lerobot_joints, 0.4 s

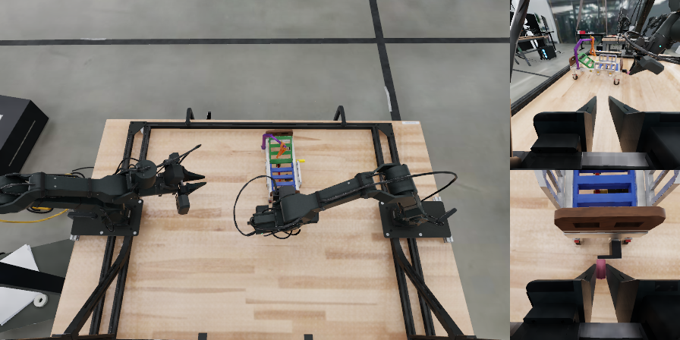R joints 10 119 85 -57 24 96, 10 -76 50, 42 2 -91, 6 -100 0, 13. L joints 17 47 5 21 0 0, 85 185 128, 28 -90 -35, -96 -29 -1, 17. Camera -318 14 1017, 44 1 -90, 1 -100 0
{"right_j1.pos": 10.3, "right_j2.pos": 119.3, "right_j3.pos": 84.8, "right_j4.pos": -56.8, "right_j5.pos": 24.0, "right_j6.pos": 95.8, "right_grip.pos": 16, "left_j1.pos": 16.9, "left_j2.pos": 46.8, "left_j3.pos": 5.5, "left_j4.pos": 21.3, "left_j5.pos": -0.2, "left_j6.pos": 0.2, "left_grip.pos": 21}

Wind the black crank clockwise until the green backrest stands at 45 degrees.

{"right_j1.pos": 10.7, "right_j2.pos": 113.6, "right_j3.pos": 80.6, "right_j4.pos": -58.4, "right_j5.pos": 24.0, "right_j6.pos": 96.2, "right_grip.pos": 0, "left_j1.pos": 16.9, "left_j2.pos": 46.8, "left_j3.pos": 5.5, "left_j4.pos": 21.3, "left_j5.pos": -0.2, "left_j6.pos": 0.2, "left_grip.pos": 20}
